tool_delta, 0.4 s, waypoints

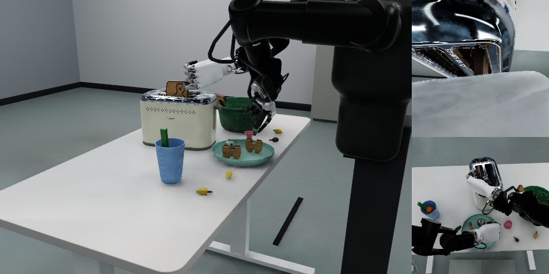R -71 232 1270, -68 60 42, -47 8 -88, 10, tips -45 126 182, -48 161 201, -49 123 148, -68 130 137, -88 137 128. L 165 373 1193, -15 99 7, 47 1 88, 29, tips 36 112 189, 39 177 200, 43 125 148, 65 130 141, 85 134 133. Camera 403, 0 31 95, 100 0 0

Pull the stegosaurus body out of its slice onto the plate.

R406481385495493504490t500500500i500500500 L500500500500500500506i500500500
